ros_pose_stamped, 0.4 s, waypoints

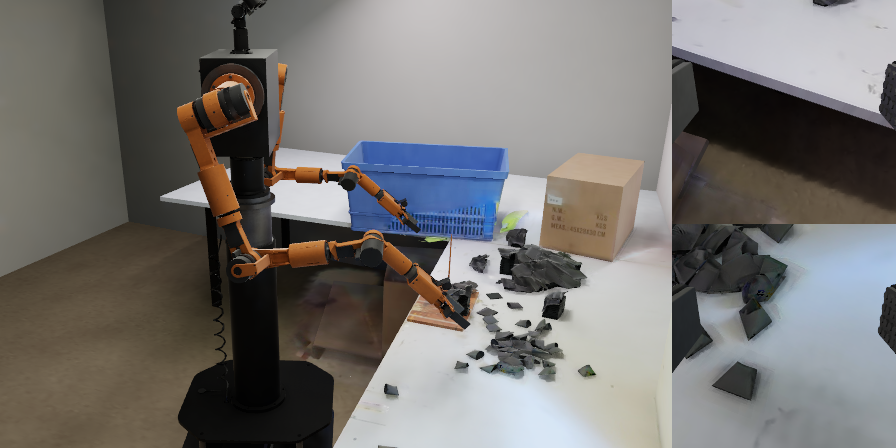R 610 -390 180, 74 2 -67, 2 -100 0, 73. L 561 402 138, 75 2 -66, 3 -100 0, 73. Base. Camera 320 -1894 987, -3 94 -34, 100 3 0
right_pose: {position: {x: 0.6098, y: -0.3897, z: 0.1804}, orientation: {x: -0.914, y: -0.011, z: -0.406, w: 0.004}}
right_gripper: {position: 0.0726}
left_pose: {position: {x: 0.5608, y: 0.4025, z: 0.1384}, orientation: {x: -0.911, y: -0.013, z: -0.411, w: 0.006}}
left_gripper: {position: 0.0726}
base: {forward: 0.0000, left: 0.0000, turn_left: 0.000}

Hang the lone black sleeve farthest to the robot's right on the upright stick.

right_pose: {position: {x: 0.6099, y: -0.3897, z: 0.1806}, orientation: {x: -0.914, y: -0.011, z: -0.407, w: 0.005}}
left_pose: {position: {x: 0.5608, y: 0.4025, z: 0.1384}, orientation: {x: -0.911, y: -0.013, z: -0.412, w: 0.006}}
base: {forward: 0.0203, left: -0.0006, turn_left: 0.017}
